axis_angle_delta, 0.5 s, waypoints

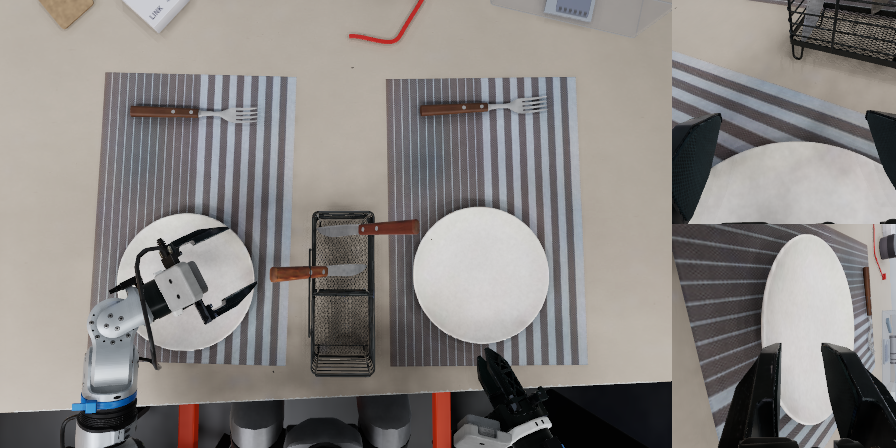R 168 -200 65, 77 35 -54, 60 -11 79, 23. L 292 153 66, 48 -78 -41, -87 -49 -10, 82. Camera 302 17 713, 7 0 -100, 4 -100 1

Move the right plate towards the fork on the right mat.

right position: -1.6 -4.3 -1.6; rotation: -0.90 -0.40 0.14 17.9; gripper: 2.2
